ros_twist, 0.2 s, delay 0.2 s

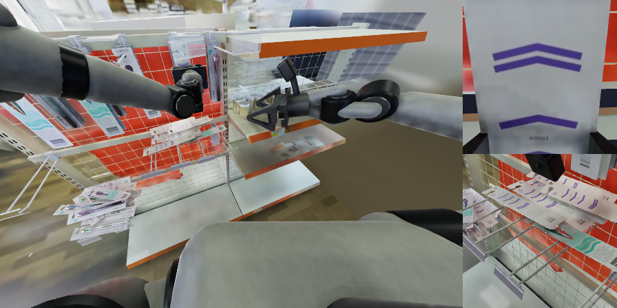R 435 -11 1021, 36 88 -31, 92 -38 0, 89. L 608 221 1070, 90 43 -3, -43 90 1, 46. Base. Camera 64 61 1222, 69 0 -72, -1 -100 0

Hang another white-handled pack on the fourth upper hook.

right_twist: {linear: {x: 0.000, y: 0.000, z: 0.000}, angular: {x: 0.00, y: 0.00, z: 0.00}}
right_gripper: {position: 0.089}
left_twist: {linear: {x: 0.002, y: -0.001, z: 0.001}, angular: {x: 0.00, y: 0.00, z: 0.00}}
left_gripper: {position: 0.063}
cmd_vel: {linear: {x: 0.000, y: 0.000}, angular: {z: 0.00}}
